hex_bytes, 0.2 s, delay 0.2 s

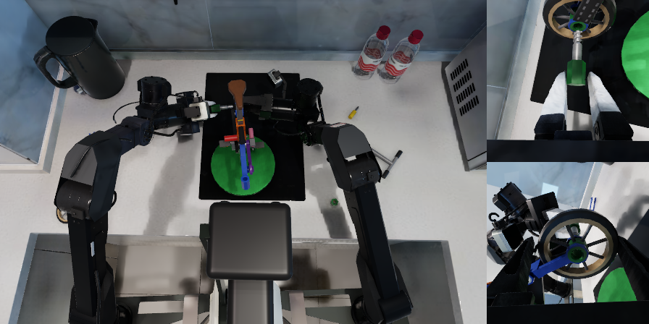R -15 796 436, -100 -2 9, 1 96 26, 79. L -97 794 428, 74 53 42, 14 49 -86, 18. Camera 929, -1 95 32, 100 1 0

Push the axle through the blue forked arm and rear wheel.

8008008008008008009FB8237FE815800800800FFF
